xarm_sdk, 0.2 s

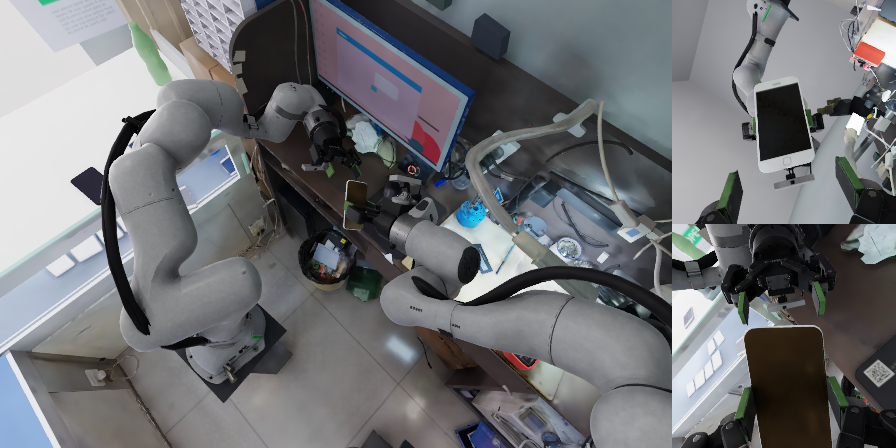R 420 236 390, 12 84 -52, 73 -43 -53, 68. L 468 313 392, -47 -88 8, 73 -44 -53, 87. Camera 73 16 1176, 31 26 -91, 64 -77 0
right.set_servo_cartesian([420.0, 236.5, 389.5, -134.3, -41.8, 24.7])
right.set_gripper_position(660)
left.set_servo_cartesian([468.0, 312.7, 391.8, -81.7, 57.7, 158.5])
left.set_gripper_position(843)

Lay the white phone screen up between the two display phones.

right.set_servo_cartesian([419.8, 236.5, 389.7, -134.2, -41.8, 24.7])
right.set_gripper_position(267)
left.set_servo_cartesian([452.3, 284.7, 395.1, -81.9, 57.7, 158.8])
left.set_gripper_position(836)
